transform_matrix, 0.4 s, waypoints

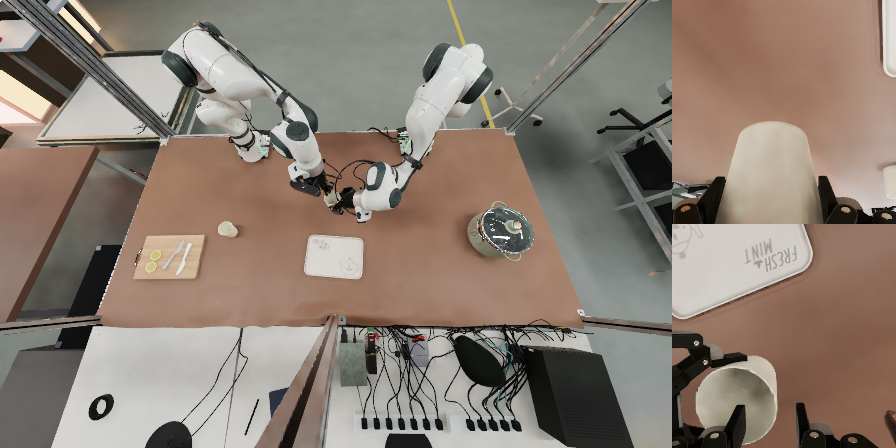R 425 -40 272, 3 12 -99, -42 -90 -12, 40. L 436 6 196, -31 -65 -70, 90 -44 2, 71. Camera 870 42 1068, -34 -3 -94, 0 100 -3
right matrix: 0.909 -0.416 0.035 0.425 -0.417 -0.901 0.120 -0.040 -0.019 -0.124 -0.992 0.272; gripper: 0.040
left matrix: 0.319 0.897 -0.306 0.436 0.623 -0.442 -0.645 0.006 -0.714 0.016 -0.700 0.196; gripper: 0.071

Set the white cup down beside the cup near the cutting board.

right matrix: 0.912 -0.407 0.050 0.429 -0.410 -0.906 0.110 -0.036 0.000 -0.120 -0.993 0.276
left matrix: 0.287 0.907 -0.308 0.442 0.619 -0.421 -0.663 -0.004 -0.731 -0.001 -0.683 0.200; gripper: 0.032
